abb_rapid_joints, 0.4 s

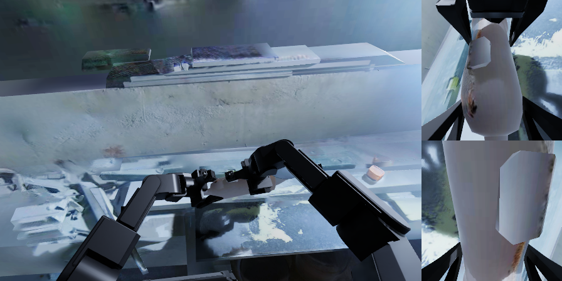R joints -56 28 49 -67 -20 67 56, 554 -186 123, 31 13 -94, 94 10 33, 69. L joints 45 -6 -36 59 4 -56 -13, 542 -71 125, 24 -83 -50, -94 -9 -32, 63. Camera 20 -23 782, 76 -5 -65, -10 -99 -4
T_ROB_R: MoveAbsJ [-56.2,28.0,49.1,-67.2,-20.3,67.5,55.5], vmax, fine, tool0;
T_ROB_R: g_MoveTo 69.2;
T_ROB_L: MoveAbsJ [45.5,-6.4,-35.9,58.9,3.8,-56.4,-13.2], vmax, fine, tool0;
T_ROB_L: g_MoveTo 63.0;

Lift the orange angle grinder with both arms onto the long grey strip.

T_ROB_R: MoveAbsJ [-61.6,21.1,50.4,-57.6,-16.3,64.4,53.5], vmax, fine, tool0;
T_ROB_R: g_MoveTo 27.9;
T_ROB_L: MoveAbsJ [57.5,-6.5,-42.7,40.6,-5.6,-59.1,9.2], vmax, fine, tool0;
T_ROB_L: g_MoveTo 22.0;
